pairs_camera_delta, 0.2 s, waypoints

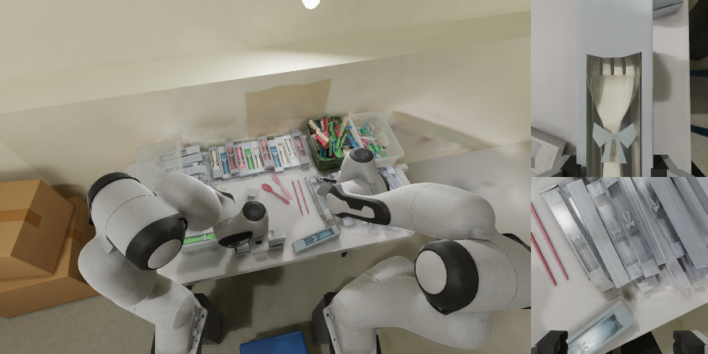R 287 92 1072, 3 56 83, 97 19 -16, 69. L -33 235 1110, 0 48 88, 19 86 -47, 38. Camera 1148, -2 -55 -84

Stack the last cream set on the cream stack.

R: position x=+0 y=+0 z=-1 rotation rx=+0.4 ry=+0.1 rz=+0.1 grip=+1 | L: position x=-4 y=+3 z=+5 rotation rx=-0.2 ry=-0.2 rz=-0.2 grip=-38
